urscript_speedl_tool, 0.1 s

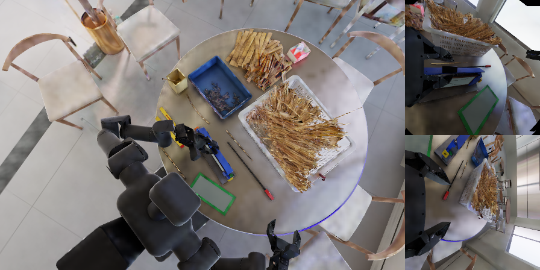R 409 1187 -191, 38 56 74, 89 0 -46, 108. L 64 1256 178, 69 69 -23, -70 55 -45, 41. Camera 1450, 0 98 20, 100 0 0

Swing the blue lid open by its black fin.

speedl(in_tool([0.000, 0.000, 0.000, 0.00, 0.00, 0.00]), a=5) # right
rq_move(0) # right
speedl(in_tool([-0.004, -0.022, -0.002, -0.31, -0.04, -0.17]), a=5) # left
rq_move(160) # left
